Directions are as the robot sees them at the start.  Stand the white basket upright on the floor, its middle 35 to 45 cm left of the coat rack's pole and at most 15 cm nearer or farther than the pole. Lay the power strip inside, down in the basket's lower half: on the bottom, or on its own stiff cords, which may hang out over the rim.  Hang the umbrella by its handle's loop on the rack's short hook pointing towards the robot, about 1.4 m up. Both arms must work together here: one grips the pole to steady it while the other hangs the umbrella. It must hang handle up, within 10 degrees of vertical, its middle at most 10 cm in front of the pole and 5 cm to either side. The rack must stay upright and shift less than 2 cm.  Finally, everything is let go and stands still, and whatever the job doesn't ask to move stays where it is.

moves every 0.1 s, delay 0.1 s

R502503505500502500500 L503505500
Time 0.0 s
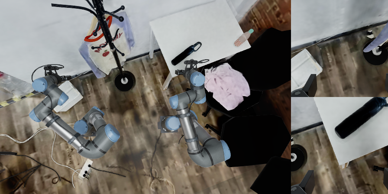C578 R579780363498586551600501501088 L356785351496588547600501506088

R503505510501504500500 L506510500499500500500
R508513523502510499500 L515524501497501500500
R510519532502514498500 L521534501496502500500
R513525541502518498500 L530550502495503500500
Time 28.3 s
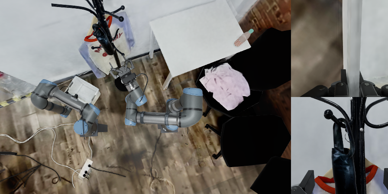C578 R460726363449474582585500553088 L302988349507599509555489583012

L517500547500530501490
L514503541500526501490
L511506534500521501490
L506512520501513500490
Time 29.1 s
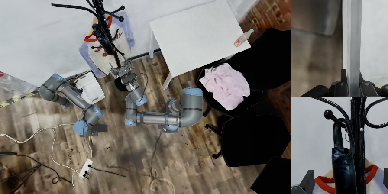C578 R460726363449474582585500553088 L310994368510599505585489551012

L499503501
hold
hold
L500499501500501500540
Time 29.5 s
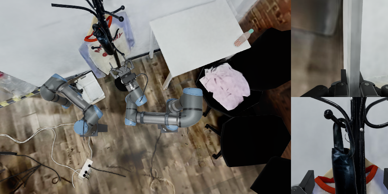C578 R460726363449474582585500553088 L310996368510599505585489551012

L500499501500501500540
L500500501500500500540
L499499501501500500533
L499499501501500500521
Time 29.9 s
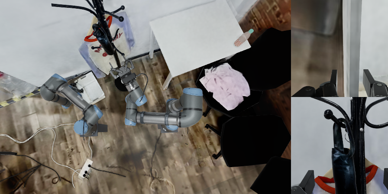C578 R460726363449474582585500553088 L310996368510599505586489551042

L500500501500500500508
L499500500
hold
hold
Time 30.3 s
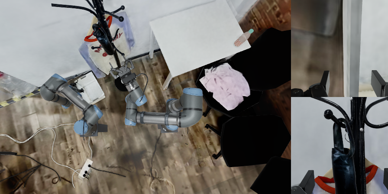C578 R460726363449474582585500553088 L310996368510599505585489551057

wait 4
L499493500
L499486500
L497469498
L496456497
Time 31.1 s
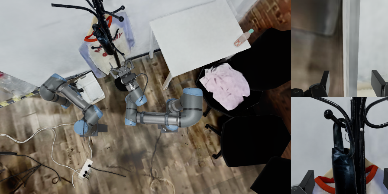C578 R460726363449474582585500553088 L309992368510599505586489551057

L491445489500498500500
L487444482500496500500
L478459463499491501500
L473474450499488503500
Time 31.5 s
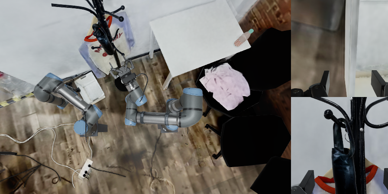C578 R460726363449474582585500553088 L306974363509599505584489554057

L468490436498484503500
L466494433498483503500
L465498429497482503500
L466498429498482504500
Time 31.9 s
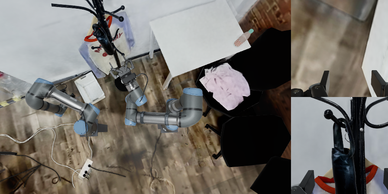C578 R460726363449474582585500553088 L294969340505600504572494569057

L469500428498482503500
L471502427498482502500
L474504426498481502500
L476504425499481502500
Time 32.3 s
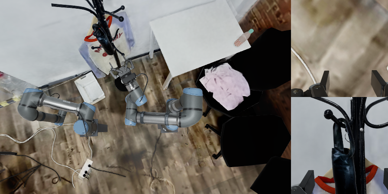C578 R460726363449474582585500553088 L282969314500600502554498584057

L480505425499481501500
L481506424499481501500
L485508424500481501500
L487509423500481501500
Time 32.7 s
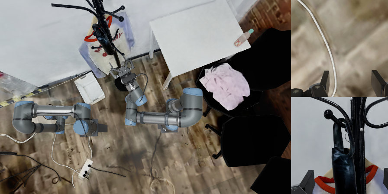C578 R460726363449474582585500553088 L274970286498600500532500595057

L492509423501481500500
L495509423500480500500
L501509422500480501500
L505509423500480501500
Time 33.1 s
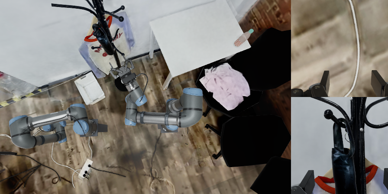C578 R460726363449474582585500553088 L271973257497600500507500600057

L512510423500480501512
L516509425500481500512
L523510426500481501520
L527510427500481501509
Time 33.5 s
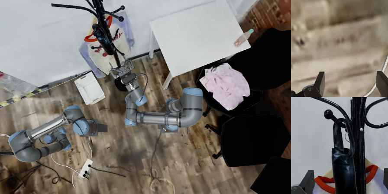C578 R460726363449474582585500553088 L275976229496600499482500598069

L533513430500480501517
L536515433500481501509
L541518436499481501509
L544520439499481502500
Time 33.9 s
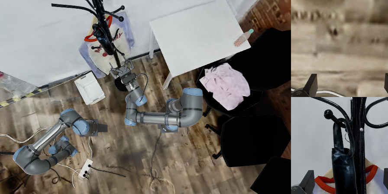C578 R460726363449474582585500553088 L288981202495600498458500591086

L547523442499481502500
L549524444499481502500
L551526447498482502500
L553526449498482502500
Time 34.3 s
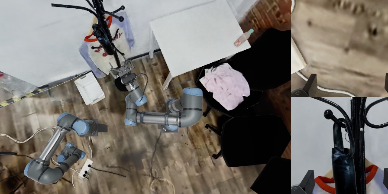C578 R460726363449474582585500553088 L305989181494600495437500578087

L554528451498482502500
L554528452498482502500
L548526459498485502500
L542522465499487502500
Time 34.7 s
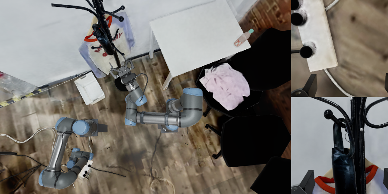C578 R460726363449474582585500553088 L325999162494599490421501562087

L528515478499491502500
L518511486500494501500
L507505495
L503503498
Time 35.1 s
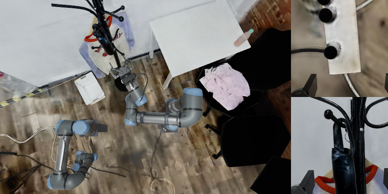C578 R460726363449474582585500553088 L335999154493599489415500553087

hold
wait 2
L500506502501499500500
L501511502502499499500
L502525503504497498500
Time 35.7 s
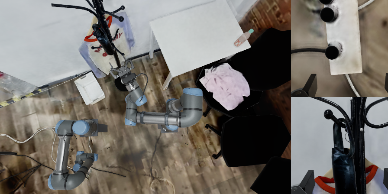C578 R460726363449474582585500553088 L335999154493599489415500552087

L503536504506497496500
L503543506507496496500
L503542506507496496500
L502533504505497497500
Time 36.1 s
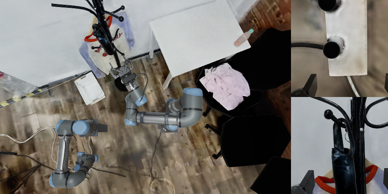C578 R460726363449474582585500553088 L337999155498600496412500548087

L501526502503499498500
L500520502
L500520502
L499520501
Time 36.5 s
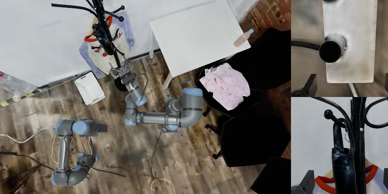C578 R460726363449474582585500553088 L337999156500600500412500547087

L499520501
L499520501
L500520501
L500518501
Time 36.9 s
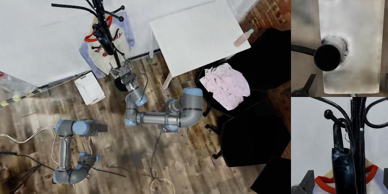C578 R460726363449474582585500553088 L337999156500600500412500547087

L500515501
L500509501
L500504500
hold
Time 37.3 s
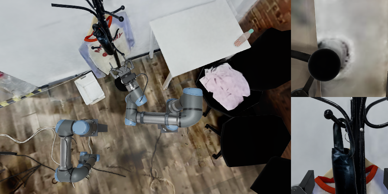C578 R460726363449474582585500553088 L337999156500600500412500547087

hold
L500499500
hold
L500498500500500500460
L499498499500500500460
L499498499500500500460
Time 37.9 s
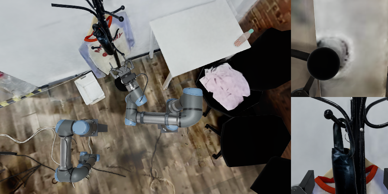C578 R460726363449474582585500553088 L337999156500600500412500547082

L499498499500500500460
L500498499500500500460
L500499498500500500460
L499499498
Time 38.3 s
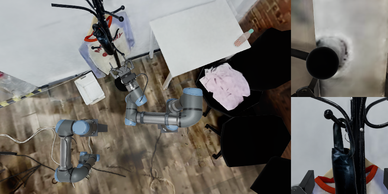C578 R460726363449474582585500553088 L337999156500600501412500547078

L499499498
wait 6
L499493500
L498487500
L496469500
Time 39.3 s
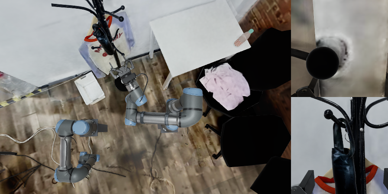C578 R460726363449474582585500553088 L337999156500600501412500547078

L494457501
L489438502
L486430504
L478426508
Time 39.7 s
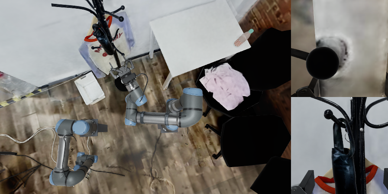C578 R460726363449474582585500553088 L334999157500600501412500547078

L473428512
L464433518501500500490
L460437521
L452445527
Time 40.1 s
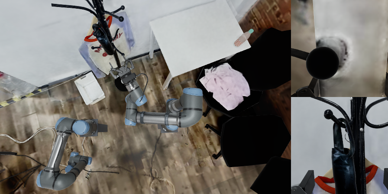C578 R460726363449474582585500553088 L323994162500600501412500547078

L448450530501500499490
L445454533
L445456533502500499490
L446457537
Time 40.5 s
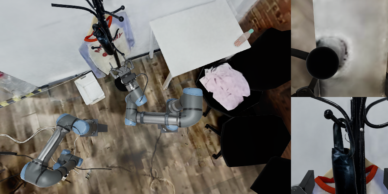C578 R460726363449474582585500553088 L304976173501600502412500547078

L446458540502500499490
L448460544
L449462546502499499490
L453465552
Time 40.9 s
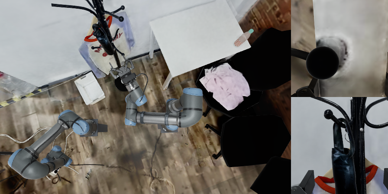C578 R460726363449474582585500553088 L285961188502600504412500547078

L455466555502499499490
L458469559
L459471561502500499490
L462474564503500499490
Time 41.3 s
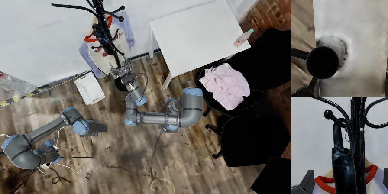C578 R460726363449474582585500553088 L268948209504600506411500546078

L465476566503500499490
L468478568502499499490
L470480570502499499490
L472482571503499499490
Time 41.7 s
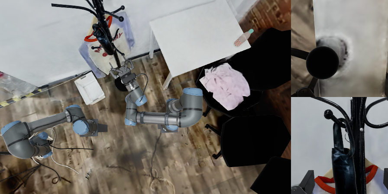C578 R460726363449474582585500553088 L256940233505599510411500545078

L473483572503499499490
L477484573503498499490
L479485575503498499490
L483488576503498499490
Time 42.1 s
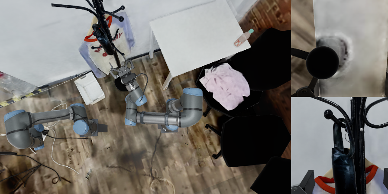C578 R460726363449474582585500553088 L247934260506599513410500544078

L485490577503498499490
L490493578503497498490
L493494579504497498490
L501498579504495498490
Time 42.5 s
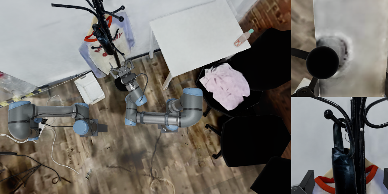C578 R460726363449474582585500553088 L242930289507598517409500541078

L507500578504493499490
L515502577504489499490
L519503576505486499490
L529506573505483499490
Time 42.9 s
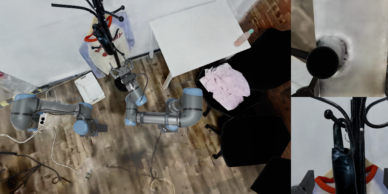C578 R460726363449474582585500553088 L245929318506597523405499531078

L535507571505481499490
L543509566505478499490
L547510563506476499490
L553513558506474500490
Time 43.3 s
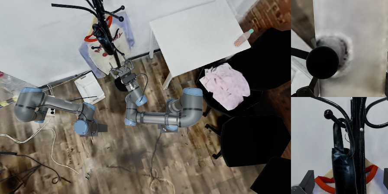C578 R460726363449474582585500553088 L258931343500595530400498506078

L555514555506473500490
L559516551506472500490
L560517547506471501490
L563519543506471501490
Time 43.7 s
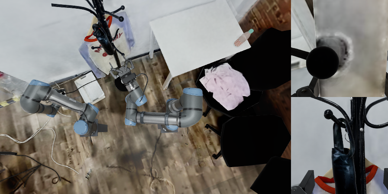C578 R460726363449474582585500553088 L278936364487593536404498471078

L564521540506470501490
L565522536506470501490
L565522534506470502490
L557519528505473502490
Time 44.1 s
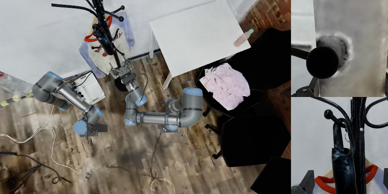C578 R460726363449474582585500553088 L301943378472589535423500437078

L550518524505476502490
L534513515503484502490
L524509510502489501490
L509504503501496500490
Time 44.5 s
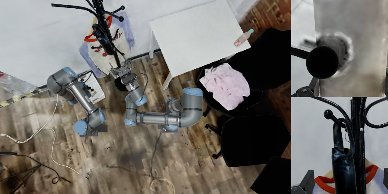C578 R460726363449474582585500553088 L318949386460587531443503418078

L504503501
L500502499
L500502499
L500502499
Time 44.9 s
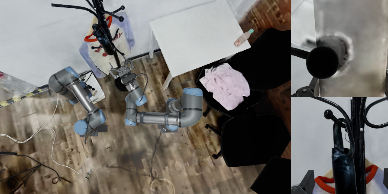C578 R460726363449474582585500553088 L320949387460586530445503417078

hold
hold
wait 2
L500506500
L500513500499499501490
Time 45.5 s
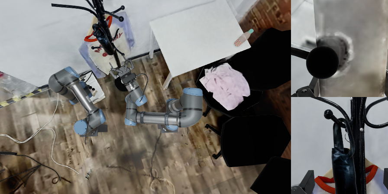C578 R460726363449474582585500553088 L320950387460586530445503417078

L500530501
L501541501
L501553501499499500490
L501556500498499501490
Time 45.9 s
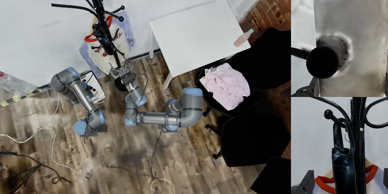C578 R460726363449474582585500553088 L320961387459586529445502416078

L501555501
L502551500
L502545501
L503542500
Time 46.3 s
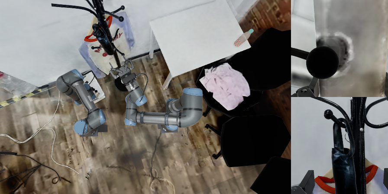C578 R460726363449474582585500553088 L320981388458586528446501416078

L503537500
L504534501
L503530501499499500490
L504529500
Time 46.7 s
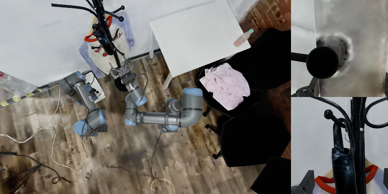C578 R460726363449474582585500553088 L320994388458586528446501416078

L503527500
L503526500499500499490
L503525501498500497490
L504523501497500496490
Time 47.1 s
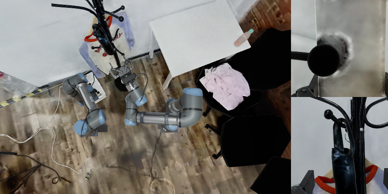C578 R460726363449474582585500553088 L321999389458587527447500415079

L504522502497501495490
L505522501497501495490
L504522502497502494490
L504522502496502493490
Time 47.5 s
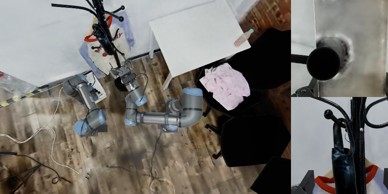C578 R460726363449474582585500553088 L321999391463589525446501416079

L502519502496502493490
L502517502497501493490
L502516502497501494490
L502516503497501494490
